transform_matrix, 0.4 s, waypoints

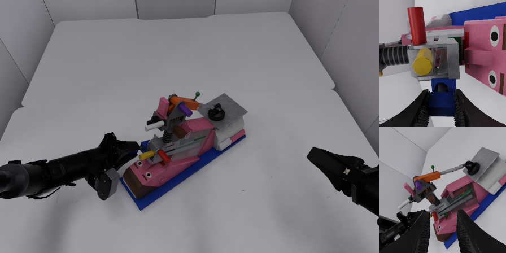R 224 -198 321, 83 48 -28, 13 -66 -74, 25. L 393 149 139, 51 -78 -37, -13 35 -93, 21. Camera 7 37 688, 63 -5 -77, -8 -100 0
right matrix: 0.537 0.133 0.833 0.224 -0.579 -0.660 0.478 -0.198 0.613 -0.740 -0.277 0.321; gripper: 0.025
left matrix: -0.849 -0.132 0.511 0.393 -0.523 0.350 -0.777 0.149 -0.076 -0.927 -0.367 0.139; gripper: 0.021

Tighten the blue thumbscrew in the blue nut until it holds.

right matrix: 0.538 0.132 0.833 0.224 -0.581 -0.658 0.479 -0.198 0.611 -0.741 -0.278 0.321
left matrix: -0.847 0.160 0.506 0.393 -0.356 0.536 -0.765 0.146 -0.394 -0.829 -0.397 0.139; gripper: 0.000
